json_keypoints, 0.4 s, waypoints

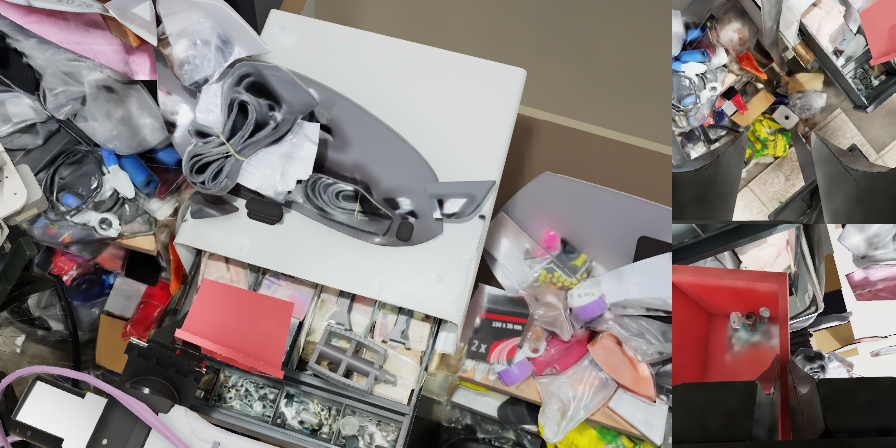R 158 113 1324, 70 15 -70, 4 97 25, 4. L 168 284 1362, 57 -48 -67, -65 -76 0, 55. Camera -65 -126 2197, 40 13 -91, 30 -95 0
{"right": {"points": [73.6, 95.4, 1407.7, 157.2, 101.8, 1321.1, 158.3, 124.6, 1327.0]}, "left": {"points": [100.3, 342.2, 1442.6, 143.9, 255.8, 1362.4, 192.4, 313.1, 1362.2]}}

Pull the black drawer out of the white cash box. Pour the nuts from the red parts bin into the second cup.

{"right": {"points": [45.4, 76.7, 1392.8, 146.8, 86.4, 1328.6, 146.7, 105.6, 1334.4]}, "left": {"points": [100.9, 341.3, 1443.3, 144.2, 254.9, 1362.9, 192.6, 312.5, 1362.2]}}
